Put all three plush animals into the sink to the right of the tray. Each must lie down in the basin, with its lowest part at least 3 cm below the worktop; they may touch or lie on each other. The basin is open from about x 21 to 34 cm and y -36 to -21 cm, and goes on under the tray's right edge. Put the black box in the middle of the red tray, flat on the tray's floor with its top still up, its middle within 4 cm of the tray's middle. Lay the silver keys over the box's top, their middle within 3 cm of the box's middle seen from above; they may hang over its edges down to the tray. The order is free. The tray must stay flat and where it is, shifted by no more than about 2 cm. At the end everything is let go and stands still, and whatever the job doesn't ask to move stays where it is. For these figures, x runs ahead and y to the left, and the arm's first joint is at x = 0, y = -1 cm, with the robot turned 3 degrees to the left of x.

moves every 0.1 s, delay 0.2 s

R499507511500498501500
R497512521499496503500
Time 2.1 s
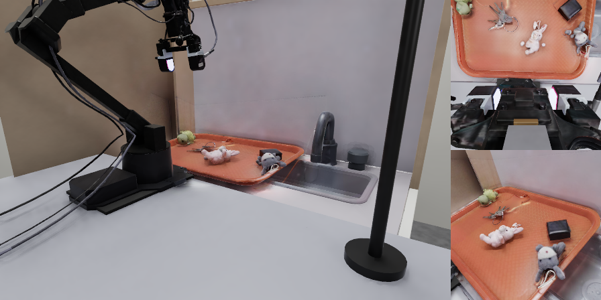C516 R477504422513599511415505552057

R495517528498493504500
R494519530499492504500
R494519530499492504500
R494519530498493505500
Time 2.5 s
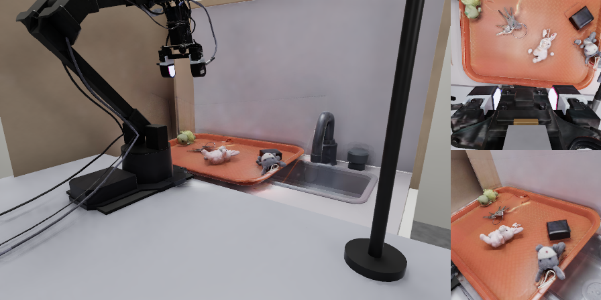C516 R477509430510599512411504546057

R494517531498494505500
R493516532499494505500
R493517532499493505500
R493518531499492505500
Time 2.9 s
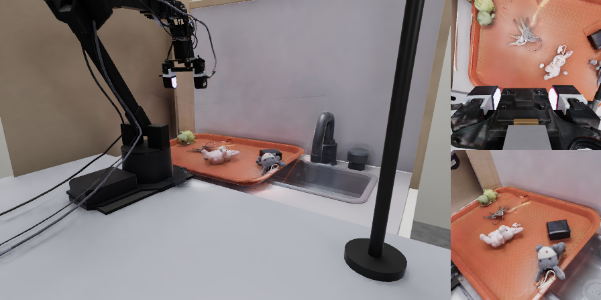C516 R475517442506599511407502536057

R493518531499493504500
R494516532499494504500
R494517532499493505500
R494518532499493504500
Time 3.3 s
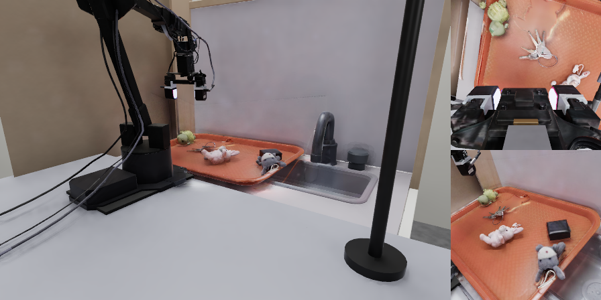C516 R473525454501600509404499528057

R494519531499493504500
R493519531499493504500
R494521530498494504500
R494522529498493504500
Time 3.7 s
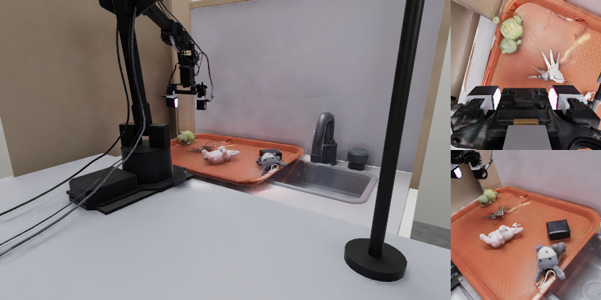C516 R472533466496600506402495518057

R496512518500496503500
R496510516500497503500
R496512518500497503500
R495514519500497503500
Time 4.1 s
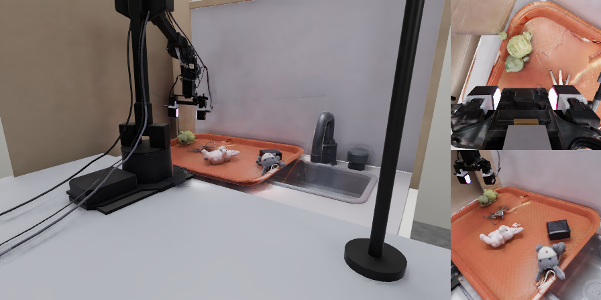C516 R470541473493600502401493511057

R496508511500498503500
R496505510500498503500
R497505511
R496507510500499502500
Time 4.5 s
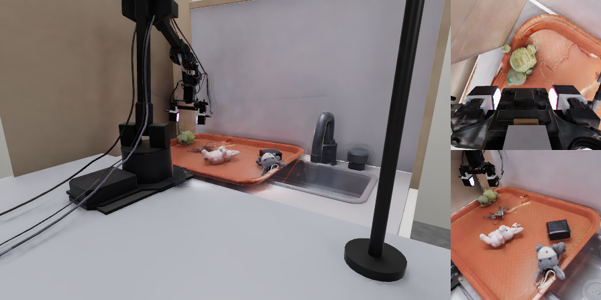C516 R470545479491600501401491506057

R496505509500498502500
R497504509
R497504508501499502500
R496504508
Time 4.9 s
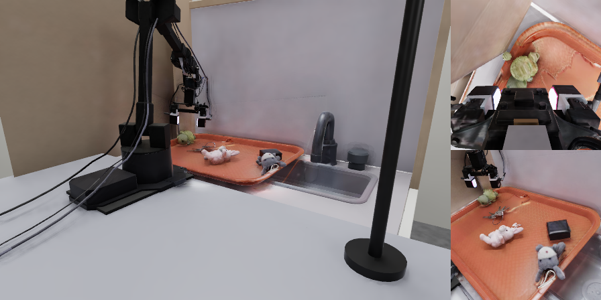C516 R469548481491600500401491504057

R497503509500499502500
R497501506
R497499504
R497498503
